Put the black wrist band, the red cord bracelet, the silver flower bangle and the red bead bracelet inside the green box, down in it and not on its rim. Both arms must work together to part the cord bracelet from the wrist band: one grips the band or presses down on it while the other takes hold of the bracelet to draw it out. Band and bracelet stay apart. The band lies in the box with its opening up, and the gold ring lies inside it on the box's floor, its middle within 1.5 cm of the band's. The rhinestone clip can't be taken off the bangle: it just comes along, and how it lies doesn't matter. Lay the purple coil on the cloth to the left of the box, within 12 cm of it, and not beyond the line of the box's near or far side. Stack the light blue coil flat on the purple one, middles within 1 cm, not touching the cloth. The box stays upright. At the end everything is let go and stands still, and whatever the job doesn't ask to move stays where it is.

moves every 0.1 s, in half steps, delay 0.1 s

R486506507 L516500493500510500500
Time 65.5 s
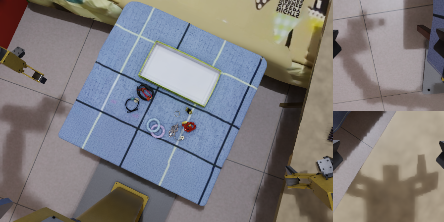C582 R604697238510596525595483526091e632653187 L386742312501600496589497454091e341695307

R471512514 L533502488500520498500
R438526530 L570504474500540496500e533480516
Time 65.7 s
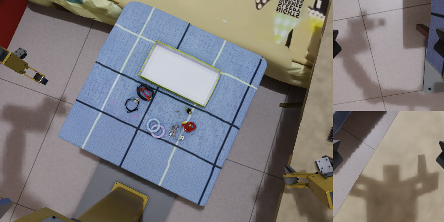C582 R603697239510596525595483525091e631653189 L388742311501600496587497450091e342695307

R411536543e461494552 L599504462502558496500e557472522
R395546546e452494555 L609502463504566496493
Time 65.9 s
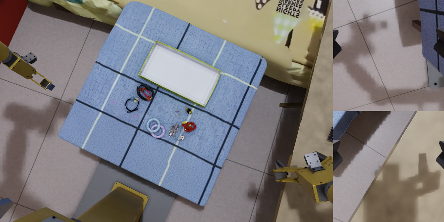C582 R595701242510596525596484524091e627654194 L397743307502600496576495435091e347693308

R399552544 L619504457502570496493
R393560547496464502493 L625506452500570496491
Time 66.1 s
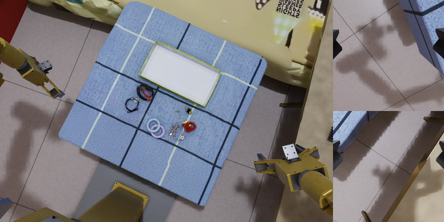C582 R585706247510596525596483524091e622654199 L409743303503600496557495418088e357692310

R391568545494432506493 L623506452500570494495e598480498
R403578540492428507486e481540511 L621504451502570494494e597478494
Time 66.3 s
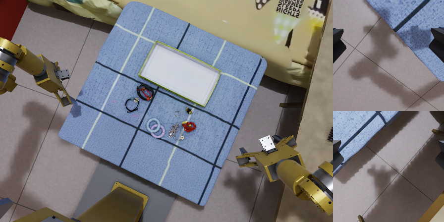C582 R573712253504597525589485543088e618658204 L422744298504600495532494405083e368691310

R408584536492424507491e477542513 L619504453502568496495
R414584535492424507487 L621504453502568496493
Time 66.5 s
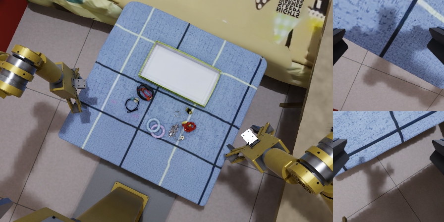C582 R563720258494597523573488567079e616662205 L435745293505600495506494400080e378689309

R412586533490424507492 L623504454502568494495
R410588534490424507487 L623504452502568494494
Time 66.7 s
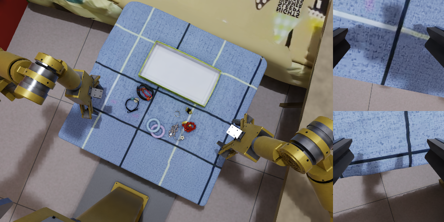C582 R554728262486597517550492586071e612667207 L448746287506600494479495402076e388687306

R408586534490424507492 L621504453502568496500
R416584525492444507492 L621506453502568496494
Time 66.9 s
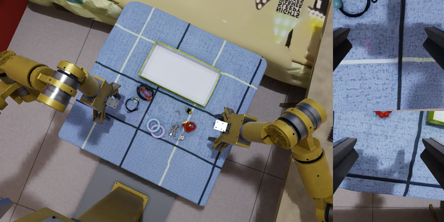C582 R545737266479597509522496597063e605671211 L461746282506600493453496412073e398683302

R427580516494466506500 L621504453502568496495
R452560503496482500500 L605520460502552496495
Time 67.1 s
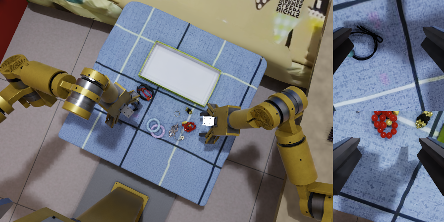C582 R537746269475597503505498600059e598674215 L474747277506599491431498427070e408679297

R468542496 L590534468502536498500
R486522497 L553538479500518500500
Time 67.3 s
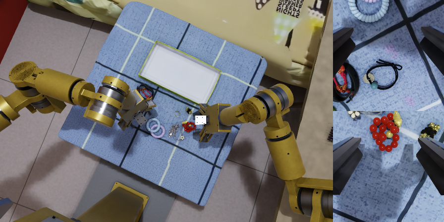C582 R532751270475597500501500600058e594676216 L485750273506599491419499441068e416676291

R496508496 L527536488
L510520499
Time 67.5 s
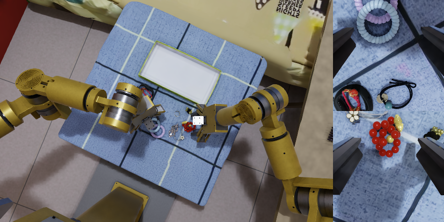C582 R531753269475597500501500600058e593677216 L490754270506599490416500445067e420675287

L500506502e500492502
L500500506
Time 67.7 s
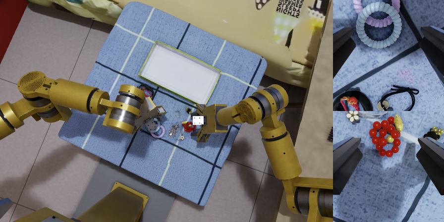C582 R531753269475597500501500600058e593677216 L491756270506599490416499445067e421676286

L499498510
L500500508
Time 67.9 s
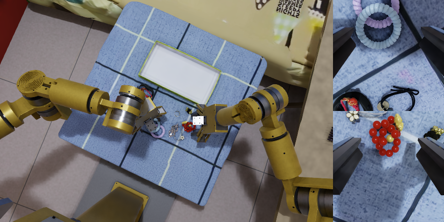C582 R531753269475597500501500600058e593677216 L491756270505599490416499446067e421675286

L500500506
hold
hold
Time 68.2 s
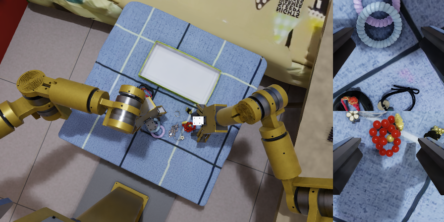C582 R531753269475597500500500600058e593677216 L491756270505599490416499445067e421675286

hold
hold
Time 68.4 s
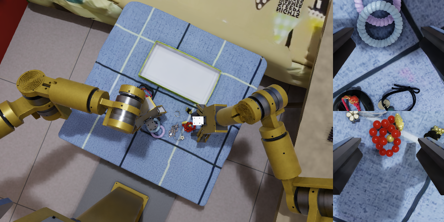C582 R531753269475597500500500600058e593677216 L491756270506599491416499445067e421675286

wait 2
R492512500 L506512498
R484524499 L512522497
R482528495 L512526495
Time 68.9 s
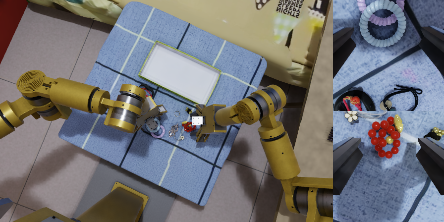C582 R530755270476597500500500600058e592678216 L492757271506599491417500445067e421675286

R482528495 L512524495
R488524497 L506518496
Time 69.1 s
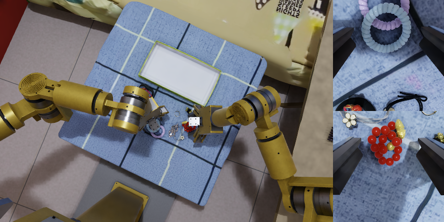C582 R528758269476597500500500600058e591679216 L494760270506599491417500445067e422676284

R496518498 L500512498e500490504
R500510498500500500465 L500506498500502500466e498486508
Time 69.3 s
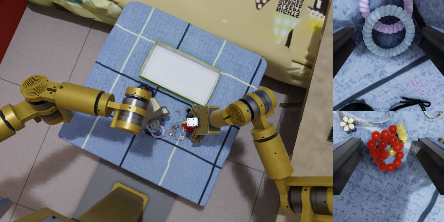C582 R527760269475597500500500600058e590680216 L494762270506599490416499445067e422676284

R500502498500500500465 L500500506502500500466
R500500500500500500477 L500500502500500500477
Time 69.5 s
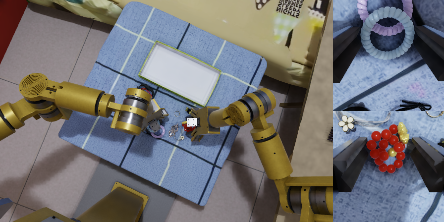C582 R527761269475597500500500600042e590681216 L494762270505599491416499445053e422675284

R500500500500500500485 L500500500500500500484
R500500500500500500485 L500500500500500500484
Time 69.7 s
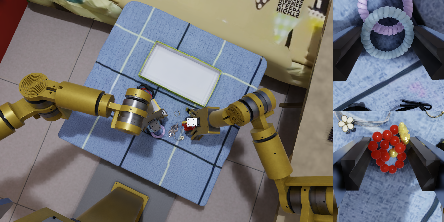C582 R527761269475597500500500600038e590681216 L494762270505599491416499446050e422674284

R500500500500500500485 L500500500500500500484
R500482500 L500480498
R500462500 L502460494
R505436520500514500486 L517466483504538500490
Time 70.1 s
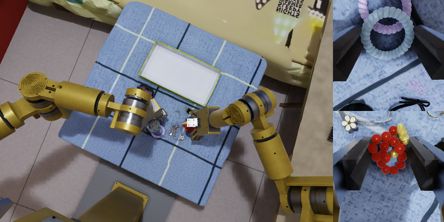C582 R527759268476597500500501600037e590680216 L494760270505599491416499445050e423673284

R508416539500528500487 L528482468506574502490
R518444573502560500487 L524502473506548502490
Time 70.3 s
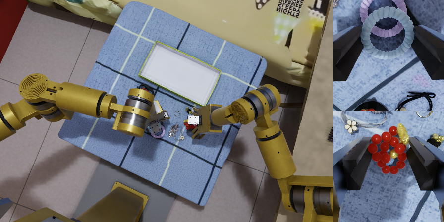C582 R528752271476597501508501600037e590676217 L496757268503600491407500464050e426670281

R524480602502588500490 L515516483504518500490
R526496604502592500490 L502514492500508500490e504490496
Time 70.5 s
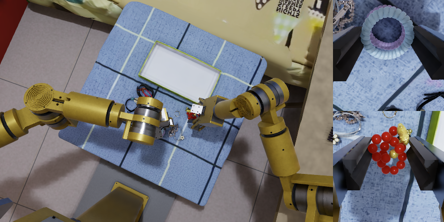C582 R531747280477597508536501593037e589673219 L498757265501600493403500477050e430667276

R526498606502592500490 L498504496e500486506
R520510591500580500490 L500498508
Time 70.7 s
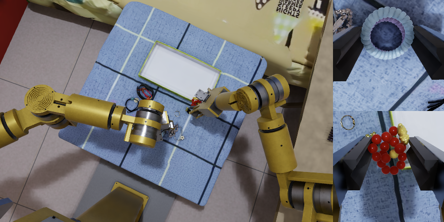C582 R534747292482597516567500574037e585672220 L498759264501600492402499480050e430667275

R513522575500570502490
R502546540500536502490
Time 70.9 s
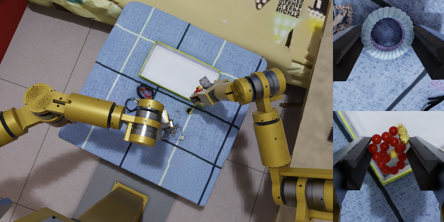C582 R537749301487597521586500550037e580670222 L498759264501600492402500480050e430666276

R495568510
R498552500
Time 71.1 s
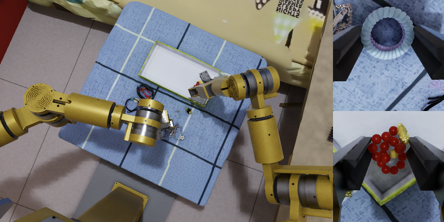C582 R537753306488597523591501542037e576670223 L498759264501600493402500480050e430666276

R500530498 Le500484504
R498512498500500500514 Le500482506
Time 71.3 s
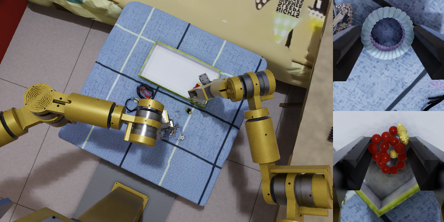C582 R537759305489597522591501542037e576673223 L498759264501600492402500480050e430666276

R498504498500500500514 L500500508
R500502500500500500511
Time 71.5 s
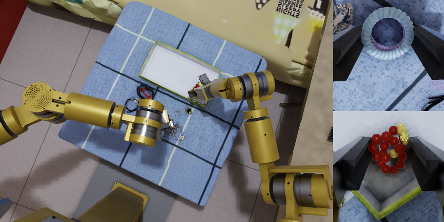C582 R537760305489597522591501542043e575673223 L498759265501600493402500480050e430665276

hold
hold
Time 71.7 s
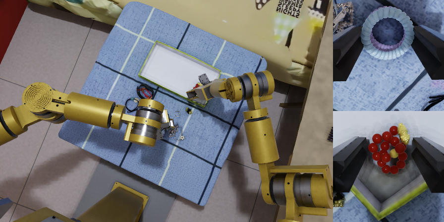C582 R537760305489597522591501542049e575673223 L498759265501600493402500480050e430665276

hold
hold
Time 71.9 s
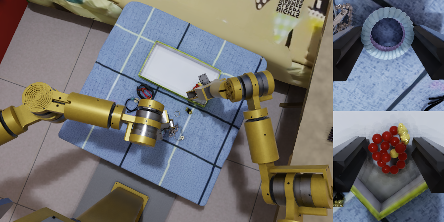C582 R537760305489597522591501542049e575673223 L498759264501600493402500480050e430664276

hold
hold
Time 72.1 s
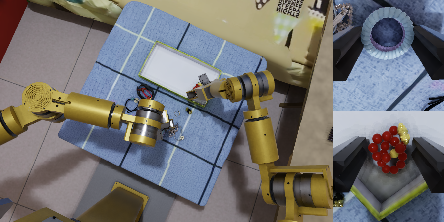C582 R537760305489597522591501542049e575673223 L498759264501600493402500480050e430664276

L500500500
L498502502
L498504502
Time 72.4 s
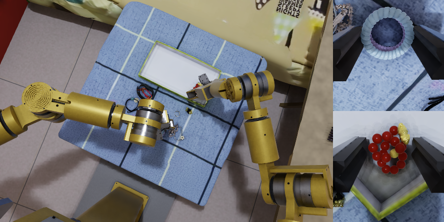C582 R537760305489597522591501542049e575673223 L498759264501600493402500480050e430664276

L498504500
L500504500
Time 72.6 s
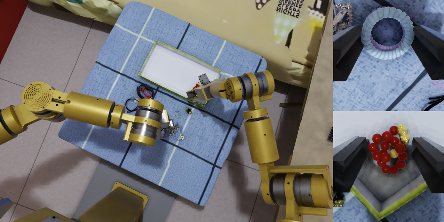C582 R537760305489597522591501542049e575673223 L498759265501600493402500480050e430664276

L500506500
L500504500500500500515e500488502
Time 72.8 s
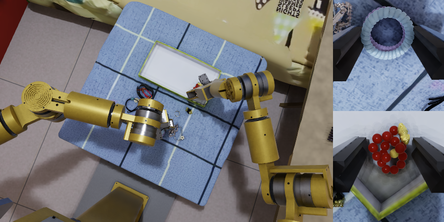C582 R537760305489597522591501542049e575673223 L498759265501600492402500479050e430664277

L500502500500500500515e500486504
L500498504502500500513
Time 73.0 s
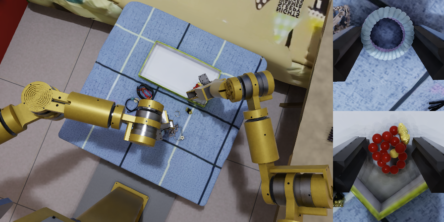C582 R537760305489597522591501542049e575673223 L498760264501600492402500480056e430664277

hold
hold
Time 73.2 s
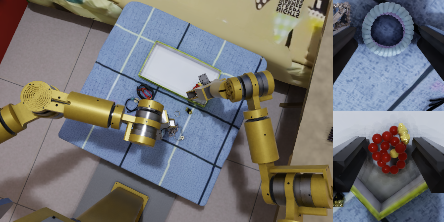C582 R537760305489597522591501542049e575673223 L498760265501600493402500480063e430663277

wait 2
L500504498
L500506494
L500506494
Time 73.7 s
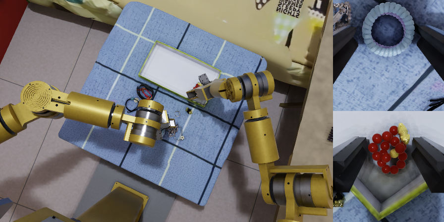C582 R537760305489597522591501542049e575673223 L498760265501600493402500480063e430663277

L500508496
L500508498
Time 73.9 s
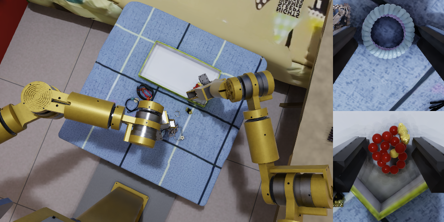C582 R537760305489597522591501542049e575673223 L498761264501600493402500480063e430663277

L498508498
L498506498500500500473
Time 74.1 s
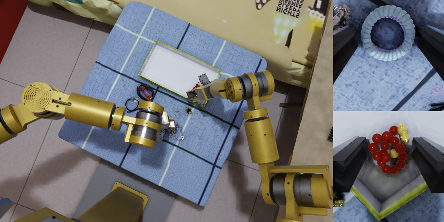C582 R537760305489597522591501542049e575673223 L498762264501600493402500480063e430664276

L500502500500500500473
L500500500500500500481e502486500
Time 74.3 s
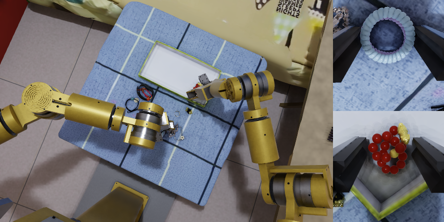C582 R537760305489597522591501542049e575673223 L498762263501600493402500480053e430664276

L500500500500500500485e502484500
L500486506500500500485
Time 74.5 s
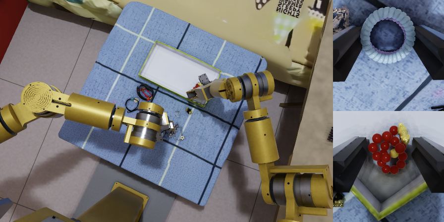C582 R537760305489597522591501542049e575673223 L498762263501600493402500480052e430663276

L500472502500500500485
L502466500
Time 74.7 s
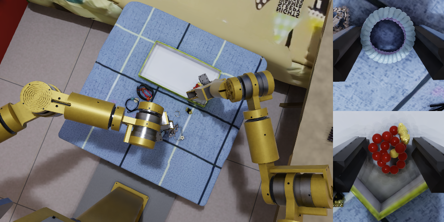C582 R537760305489597522591501542049e575673223 L498761264501600493402500480052e430662277

L502466500
L502480500
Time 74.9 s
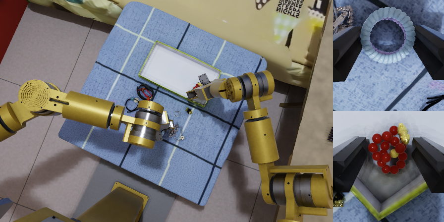C582 R537760305489597522591501542049e575673223 L498757264501600493402500480052e430660277

L502494500
hold
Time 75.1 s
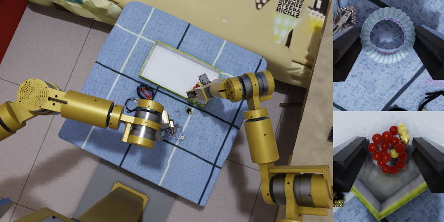C582 R537760305489597522591501542049e575673223 L498755264502600493402500480052e430659277

hold
hold
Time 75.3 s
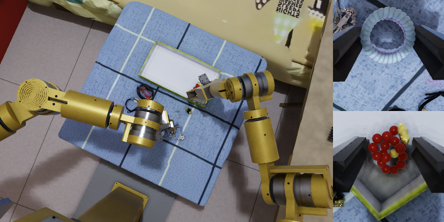C582 R537760305489597522591501542049e575673223 L498755264501600493402500480052e430658277

hold
hold
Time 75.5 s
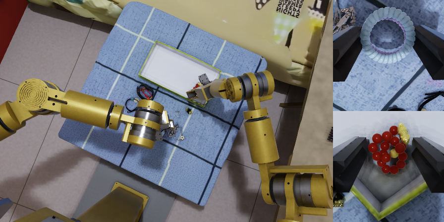C582 R537760305489597522591501542049e575673223 L498755264501600493402500480052e430658277

L498486504
L498470508
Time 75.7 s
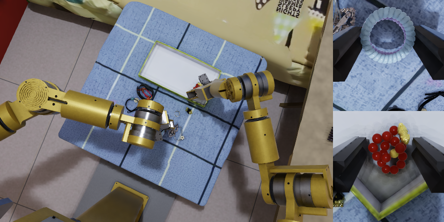C582 R537760305489597522591501542049e575673223 L498755264501600493402500480052e430658277

R500482500 L483470549500474500490
R500464500 L469478586500448500490
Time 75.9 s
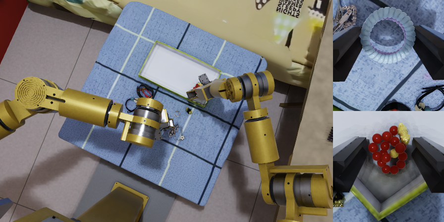C582 R537760305489597522591501542049e575673223 L497752266501600493403500476052e429656280

R488444473498502498500 L457488612500440500490
R475432444496502498500 L454496621500438500490
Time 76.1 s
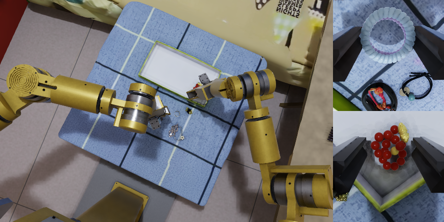C582 R536755303489597521591501541049e576672223 L493750275503600493410499456052e424655287

R463460416494502496500 L452500623500438500490
R455490393490502493500 L452500621500436500490
